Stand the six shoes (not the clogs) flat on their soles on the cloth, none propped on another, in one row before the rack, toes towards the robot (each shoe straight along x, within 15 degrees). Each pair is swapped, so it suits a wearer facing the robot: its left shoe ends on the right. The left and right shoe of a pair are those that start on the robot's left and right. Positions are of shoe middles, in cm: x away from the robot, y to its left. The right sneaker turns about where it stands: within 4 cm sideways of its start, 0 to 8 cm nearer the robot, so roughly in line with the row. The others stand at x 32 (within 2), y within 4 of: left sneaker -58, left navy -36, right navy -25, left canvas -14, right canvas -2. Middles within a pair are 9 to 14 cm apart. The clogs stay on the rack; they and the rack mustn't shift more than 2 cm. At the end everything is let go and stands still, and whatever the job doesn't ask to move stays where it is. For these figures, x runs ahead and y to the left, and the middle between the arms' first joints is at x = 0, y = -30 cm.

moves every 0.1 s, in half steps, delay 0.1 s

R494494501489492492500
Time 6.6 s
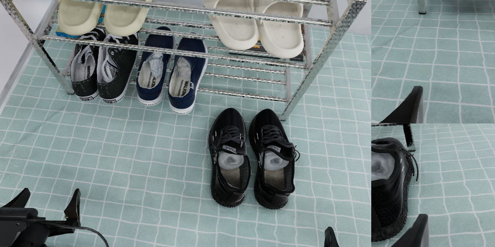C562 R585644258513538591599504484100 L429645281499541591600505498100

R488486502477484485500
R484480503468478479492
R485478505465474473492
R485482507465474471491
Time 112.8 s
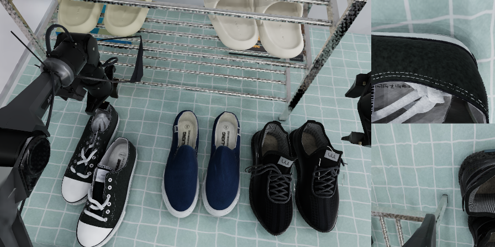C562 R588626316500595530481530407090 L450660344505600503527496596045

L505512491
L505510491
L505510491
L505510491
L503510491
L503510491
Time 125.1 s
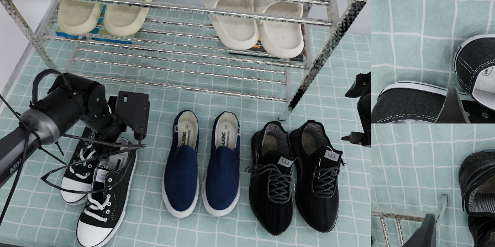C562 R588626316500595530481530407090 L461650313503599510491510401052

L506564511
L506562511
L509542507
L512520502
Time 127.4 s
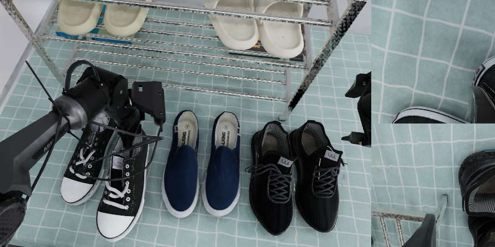C562 R588626316500595530481530407090 L470654322505599511507511401016

L502488500
L502488500
L502488500
L502488498
L502490498
L500490498
L500490500
L497490529502498500490
L491490558506494499490
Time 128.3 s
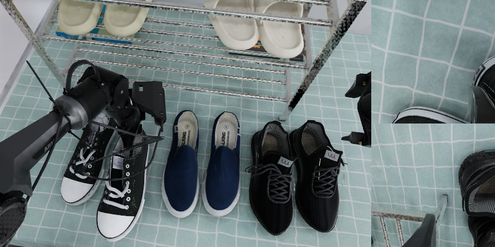C562 R588626316500595530481530407090 L470654322504599511506511401016

L489492581508490499490
L484498586510490498490
L485500580508490499490
L488500563506494501490
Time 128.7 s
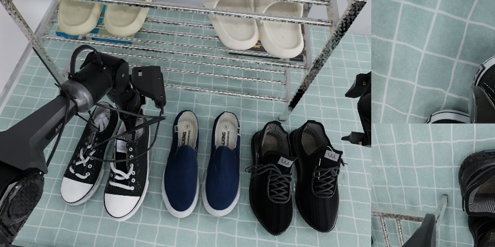C562 R588626316500595530481530407090 L469654334505599515512514402016

L492510540
L493518519
L495514507
L497514509
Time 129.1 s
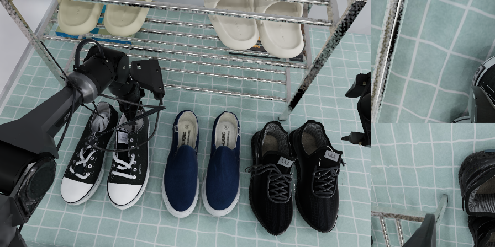C562 R588626316500595530481530407090 L468658340504599515514514402016

L497514507
L497514507
L497514505
L496512503
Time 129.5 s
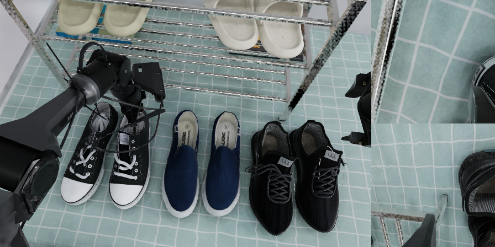C562 R588626316500595530481530407090 L468661341504599515514515402016

L496512503
L498512500
L496512501
L496510499502500500531
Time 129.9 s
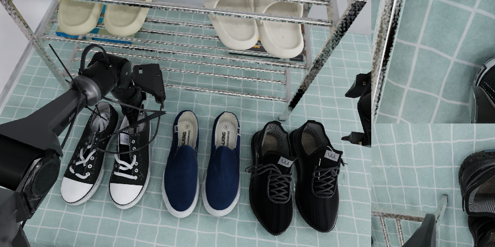C562 R588626316500595530481530407090 L468662341504599516514516402015

L496510499500500500532
L496508499500500500524
L498506500502502500505
L498506500
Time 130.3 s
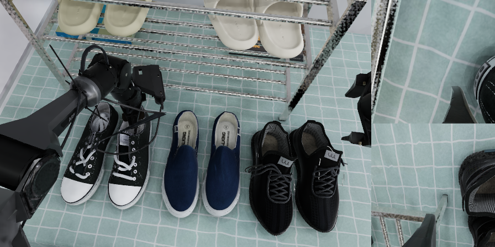C562 R588626316500595530481530407090 L468663341504599516514515402045

L498506500
L498504502
L499502504
hold
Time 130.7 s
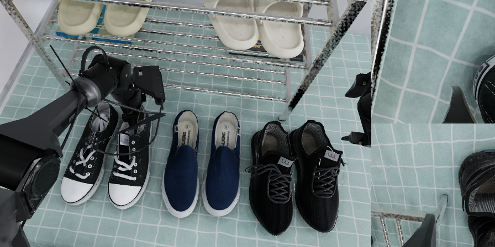C562 R588626316500595530481530407090 L468664340504599516514515402045

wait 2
L498480498
L497458494
L495422485
L497394480
L478386475502500500512
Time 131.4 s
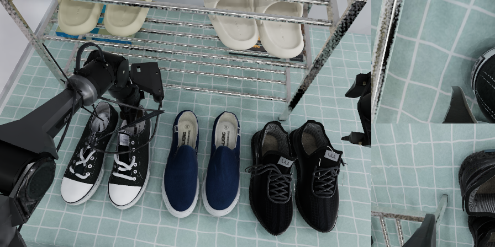C562 R588626316500595530481530407090 L468657340504598517514516402045

L459392472504500501512
L432408469506498501517
L416416467510500500511
L412432468508500501517
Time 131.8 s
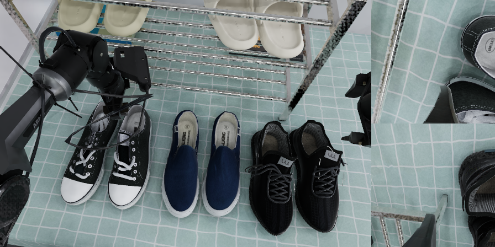C562 R588626316500595530481530407090 L460640336504598520515519403064

L418448469506500501512
L424458470506500501506
L424462470506502501511
L424464472506502501511
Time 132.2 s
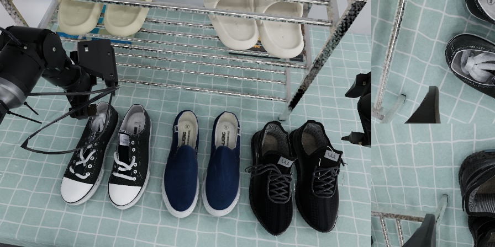C562 R588626316500595530481530407090 L446631332504597525515524404080

L427466474506502501506
L445476477
L454480479504502499512
L460482480504502499512
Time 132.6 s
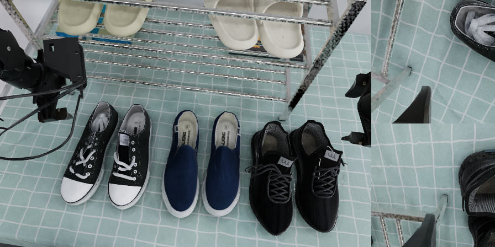C562 R588626316500595530481530407090 L434626329503596529515528405091

L465484482502502500506
L469484485
L476488488502500500500
L482490489
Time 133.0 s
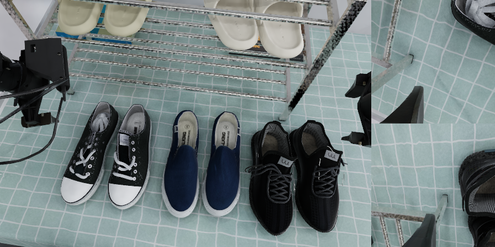C562 R588626316500595530481530407090 L428624327503595531514530406099

L484488490
L486490490
L486492490
L488490490502500500500
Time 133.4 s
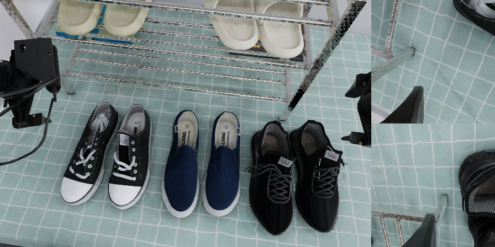C562 R588626316500595530481530407090 L425623327503595532515531406099

L492490491
L497494494
L501498496
L501498496
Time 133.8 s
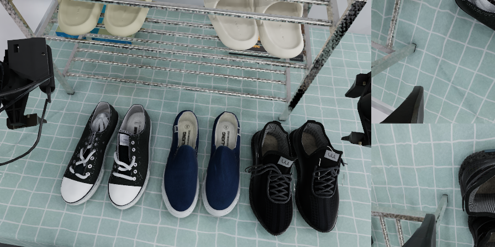C562 R588626316500595530481530407090 L423622326503594533515532406099

L501498496
L501498496
L501498496
L503498495
L503498495
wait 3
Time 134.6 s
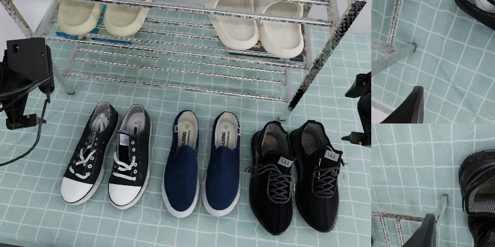C562 R588626316500595530481530407090 L423621326503594533515532407099

hold
hold
hold
hold
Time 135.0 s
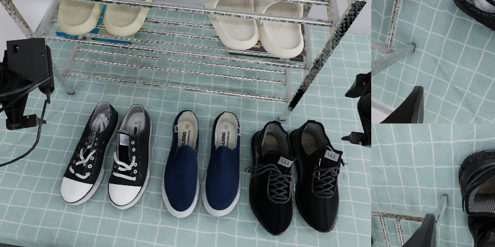C562 R588626316500595530481530407090 L423621325503594533515532406099

hold
hold
hold
hold
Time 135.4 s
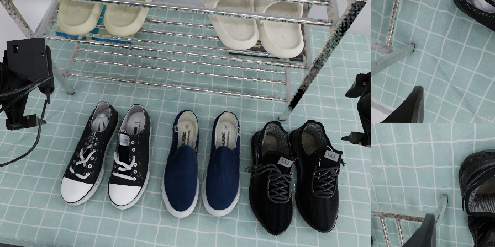C562 R588626316500595530481530407090 L423621325504594533515532406099

hold
hold
hold
hold
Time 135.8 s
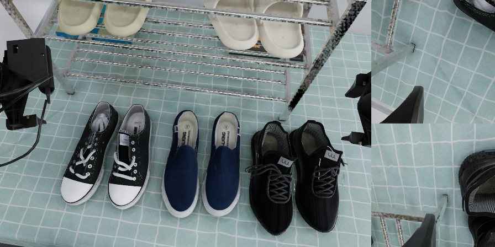C562 R588626316500595530481530407090 L423621325504594533515532406099

done
